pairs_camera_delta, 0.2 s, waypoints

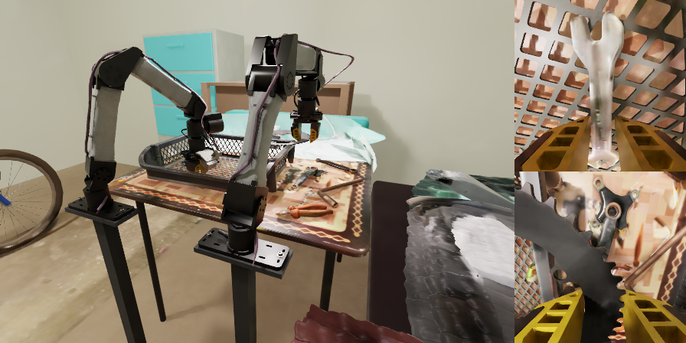R 161 -109 851, 6 88 48, 94 11 -31, 32. L -211 6 931, 1 93 37, -67 28 -68, 23. Camera 373, -1 -93 -37

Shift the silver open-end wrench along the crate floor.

R: position x=-12 y=-6 z=+3 rotation rx=-0.1 ry=+0.5 rz=+0.2 grip=-32 | L: position x=+0 y=-5 z=-1 rotation rx=+0.0 ry=-0.1 rz=+0.0 grip=+15
